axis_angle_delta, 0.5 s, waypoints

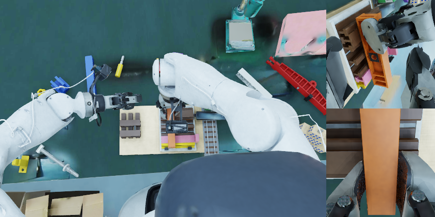R 414 8 69, -26 1 -97, 4 100 0, 26. L 451 123 145, 17 -89 -41, -17 -44 88, 53. Camera 170 52 1050, 26 -2 -97, -7 -100 0

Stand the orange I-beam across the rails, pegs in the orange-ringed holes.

right position: 0.0 0.0 -0.3; rotation: 0.61 -0.79 0.02 0.5; gripper: 4.0
left position: 0.0 0.0 0.0; rotation: -0.23 0.08 0.97 0.1; gripper: 5.3
